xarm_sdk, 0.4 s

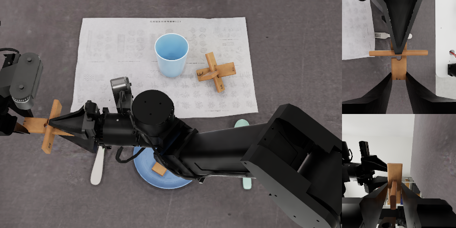R 252 179 152, 6 100 0, 0 0 -100, 27. L 257 235 161, -2 -20 -98, -100 9 0, 27. Camera -7 -15 712, 45 -1 -89, -1 -100 1
right.set_servo_cartesian([251.9, 179.1, 152.2, -90.2, -0.1, -3.6])
right.set_gripper_position(260)
left.set_servo_cartesian([257.5, 234.8, 160.8, 179.9, -11.4, -95.0])
left.set_gripper_position(262)

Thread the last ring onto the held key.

right.set_servo_cartesian([251.9, 189.0, 149.5, -90.6, 1.7, -4.2])
right.set_gripper_position(0)
left.set_servo_cartesian([257.5, 234.4, 161.1, 179.9, -11.6, -94.9])
left.set_gripper_position(5)
